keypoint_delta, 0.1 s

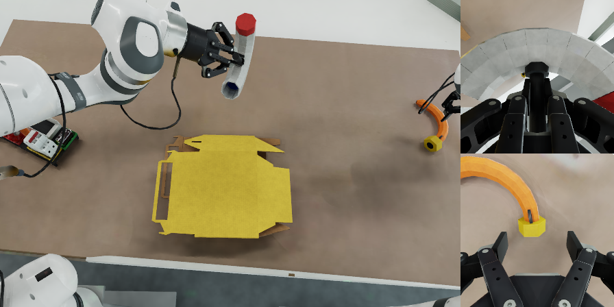R 644 862 489, -1 100 -6, 51 -5 -86, 73. L 29 694 589, 80 58 15, 24 -54 81, 17. Camera 965, 1 90 43, 100 -2 0

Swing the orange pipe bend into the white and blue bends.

R511508503504503501515498497 L500500500496509486504490514
